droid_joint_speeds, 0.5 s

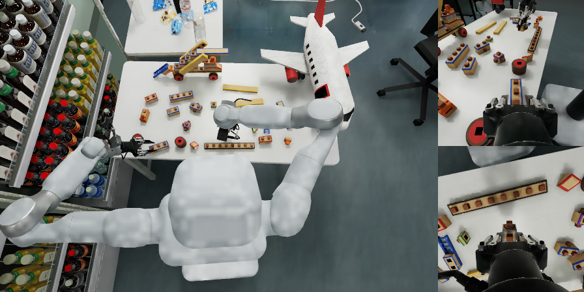R joints 34 58 -82 107 -18 -7 -70, 460 -90 60, 25 -8 -97, 31 95 0, 31. L joints -35 -4 97 -100 -45 -2 46, 387 279 46, 20 -68 -71, -96 -27 -1, 41. Camera -27 -25 1216, 32 -1 -95, -6 -100 -1

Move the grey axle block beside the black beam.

[0.00, 0.13, -0.11, -0.01, 0.04, -0.19, 0.06, 1.00, 0.00, 0.00, 0.00, 0.00, 0.00, 0.00, 0.00, 0.54]
